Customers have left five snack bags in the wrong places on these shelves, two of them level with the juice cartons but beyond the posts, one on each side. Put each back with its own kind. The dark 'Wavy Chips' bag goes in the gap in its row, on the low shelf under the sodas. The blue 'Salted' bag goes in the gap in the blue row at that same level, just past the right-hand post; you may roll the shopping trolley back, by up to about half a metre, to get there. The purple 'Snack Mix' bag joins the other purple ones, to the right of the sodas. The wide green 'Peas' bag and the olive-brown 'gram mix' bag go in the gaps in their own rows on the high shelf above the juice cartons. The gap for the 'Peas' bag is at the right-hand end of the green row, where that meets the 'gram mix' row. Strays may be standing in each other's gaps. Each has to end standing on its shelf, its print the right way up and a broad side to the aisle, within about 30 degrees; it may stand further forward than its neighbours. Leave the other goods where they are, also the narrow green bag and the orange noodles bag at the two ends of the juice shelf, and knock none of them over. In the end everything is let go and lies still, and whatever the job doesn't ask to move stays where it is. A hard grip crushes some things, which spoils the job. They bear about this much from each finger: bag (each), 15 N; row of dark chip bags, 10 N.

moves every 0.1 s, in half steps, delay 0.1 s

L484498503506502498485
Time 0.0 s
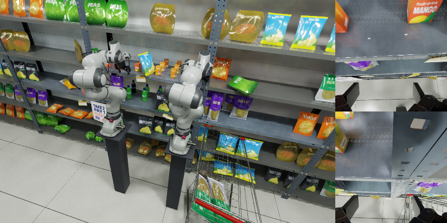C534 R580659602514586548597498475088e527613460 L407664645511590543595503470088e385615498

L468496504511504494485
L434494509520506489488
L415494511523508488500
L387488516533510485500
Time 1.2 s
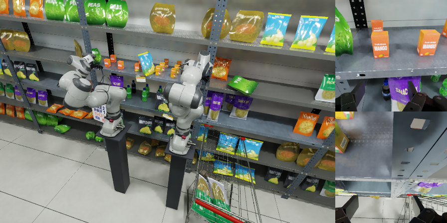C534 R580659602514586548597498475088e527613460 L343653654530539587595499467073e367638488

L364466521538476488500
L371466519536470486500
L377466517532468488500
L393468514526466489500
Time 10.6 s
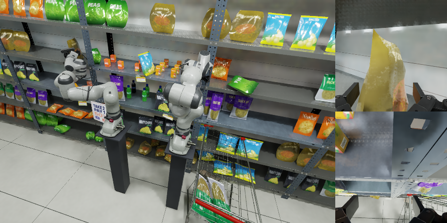C534 R580659602514586548597498475088e527613460 L262634712472480594596486525088e315663556

L499500498502500499467
L499500498502500499467
L500498500501500502470e501492502
L502496499501500502479e501486502
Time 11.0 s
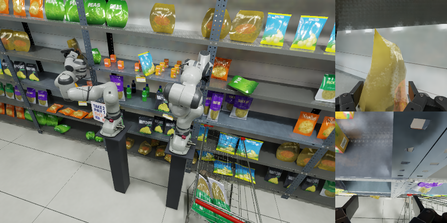C534 R580659602514586548597498475088e527613460 L261634712472479594596485525071e315663556

L500500500500498500489
hold
hold
hold
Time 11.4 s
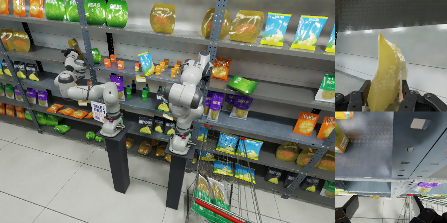C534 R580659602514586548597498475088e527613460 L262634713472479594596486526055e315661556

hold
hold
hold
hold
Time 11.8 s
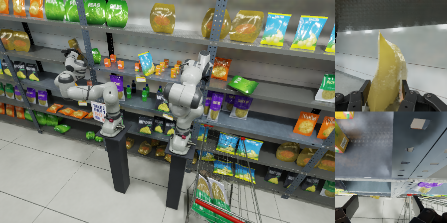C534 R580659602514586548597498475088e527613460 L262634713472479594596486526055e315661556

hold
hold
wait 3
L498500501500500500506
L499500503500500500506
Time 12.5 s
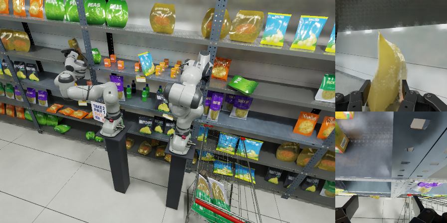C534 R580659602514586548597498475088e527613460 L262634713472479594596486526056e315661556

L499500503500500500496
L501494504500502500493
L501494502
hold
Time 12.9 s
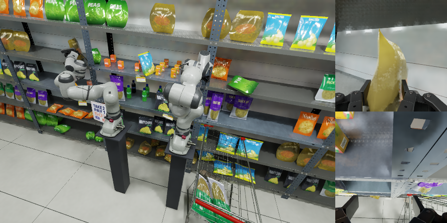C534 R580659602514586548597498475088e527613460 L261634713472480594596486526054e315661557

hold
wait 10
L500486500
L500472500
L498460501
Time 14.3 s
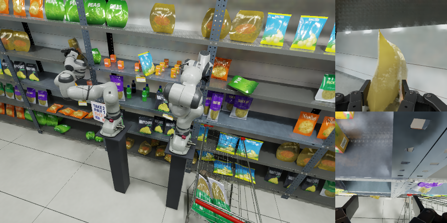C534 R580659602514586548597498475088e527613460 L262632713472479594596486525055e315660557

L498460501
L498480501
L498496501
L498506501
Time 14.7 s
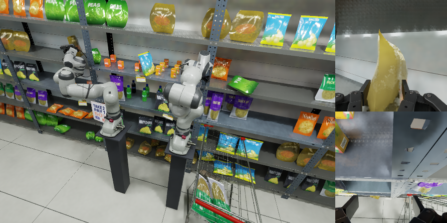C534 R580659602514586548597498475088e527613460 L261626713472479594596486525055e316655557

hold
hold
hold
L507498477
L514500453
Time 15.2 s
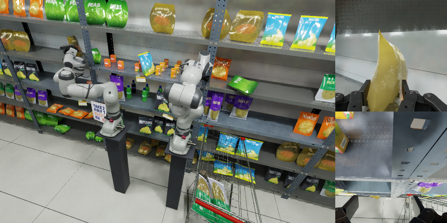C534 R580659602514586548597498475088e527613460 L261627712472480594596486525055e316655555

L530500404
L539502376
L548500358
L548502358
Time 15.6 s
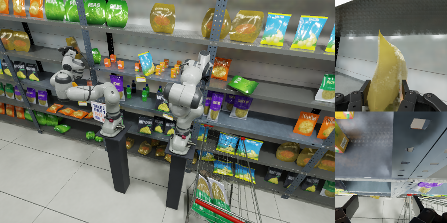C534 R580659602514586548597498475088e527613460 L267626693472479594596486525055e319654537

L544482376498498501500
L539464388496496501500
L542436396492496502500
L546422395488496502500
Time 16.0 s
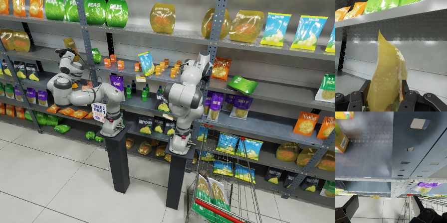C534 R580659602514586548597498475088e527613460 L275620668470480593595488528055e332649512

L553416390488496502500
L555420392490498501500
L564422401492502501500
L568420404494504500500
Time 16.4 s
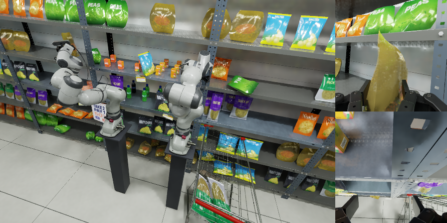C534 R580659602514586548597498475088e527613460 L286602645469485594595492530055e357637495

L578418409494506500500
L585420411496508499500
L592424420496512499500
L595422423497514499500
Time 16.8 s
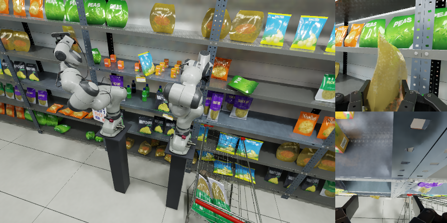C534 R580659602514586548597498475088e527613460 L302585627473488596596495526055e380639483

L600424432497516499500
L603424435499516498500
L612428442499520498500
L615430446501522497500
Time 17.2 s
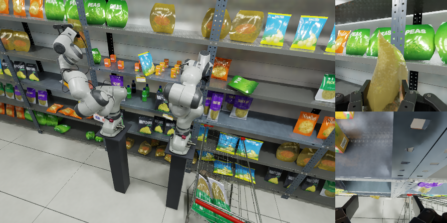C534 R580659602514586548597498475088e527613460 L324569612484489598599495516055e392649479

L619432453501526497500
L623432458503526497500e514510498
L629436464503528495500e515500499
L630440468501526496500
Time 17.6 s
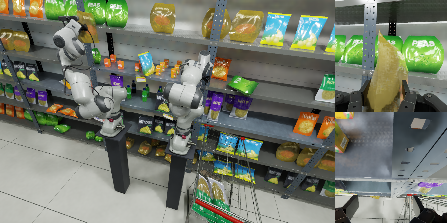C534 R580659602514586548597498475088e527613460 L349555602502488599600494498055e393654478

L632446472501528496500
L633444476503532495500
L635448483504534494500
L639450486502534493500e483480506
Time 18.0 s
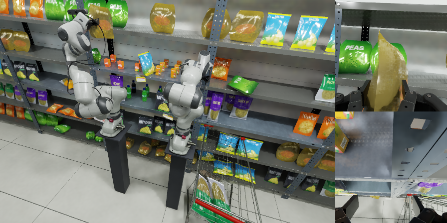C534 R580659602514586548597498475088e527613460 L377544596522487597597491477055e393653478

L640454492502532493500e487472506
L640456496503532495500
L641458500503534495500
L640460503502536493500
